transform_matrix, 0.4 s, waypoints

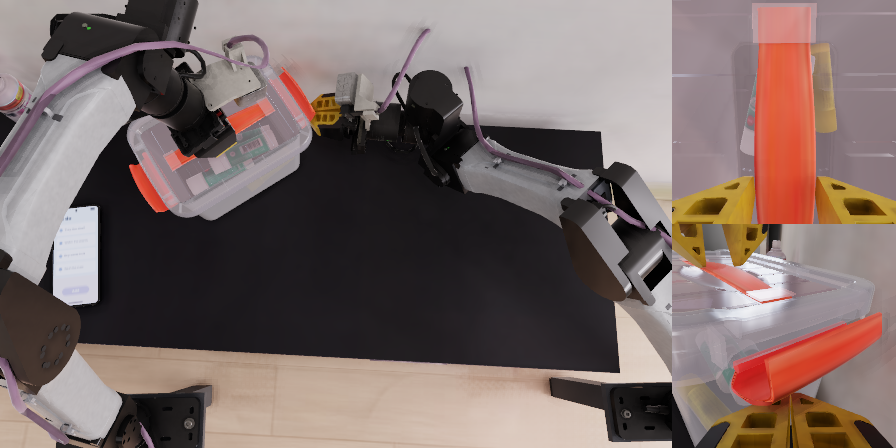R 444 130 92, 15 99 -5, 98 -15 10, 0. L 398 260 147, 12 -20 -97, -85 -53 0, 30. Camera 109 102 771, 23 -1 -97, -2 -100 0
right matrix: -0.094 0.984 0.153 0.444 0.067 -0.147 0.987 0.130 0.993 0.103 -0.052 0.092; gripper: 0.000
left matrix: 0.515 -0.849 0.123 0.398 -0.824 -0.529 -0.205 0.260 0.239 0.004 -0.971 0.147; gripper: 0.030

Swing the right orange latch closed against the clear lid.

right matrix: -0.193 0.971 0.144 0.437 -0.029 -0.152 0.988 0.134 0.981 0.186 0.058 0.122
left matrix: 0.542 -0.838 0.061 0.386 -0.824 -0.544 -0.158 0.266 0.165 0.036 -0.986 0.125; gripper: 0.000
